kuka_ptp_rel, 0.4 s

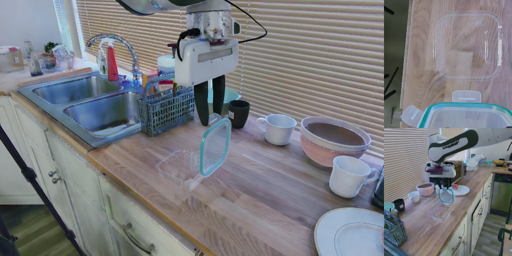R joints -15 2 4 -104 -8 106 -58, 552 -141 229, -4 -12 -99, 99 9 -5, 50. Camera 134 -432 465, 68 56 -47, 64 -77 1

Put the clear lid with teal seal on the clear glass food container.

PTP_REL {A1 3.60, A2 -1.01, A3 3.56, A4 -6.64, A5 -10.33, A6 4.41, A7 12.38}
GRIP(48.0)
